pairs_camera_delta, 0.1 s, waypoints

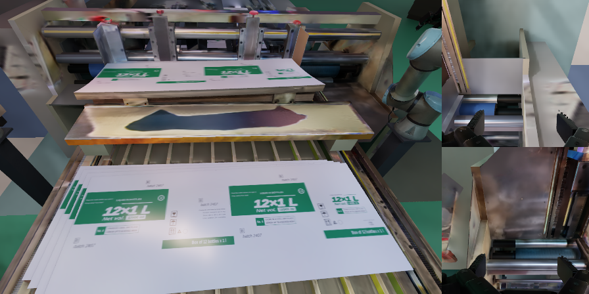R 1127 -653 1200, -4 25 97, -100 1 -4, 88. L -1256 -600 1099, -3 25 97, -100 0 -3, 87. Camera 821, 3 -69 -72

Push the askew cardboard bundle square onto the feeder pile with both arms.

L: position x=+82 y=+12 z=+45 rotation rx=+0.6 ry=+1.5 rz=+1.7
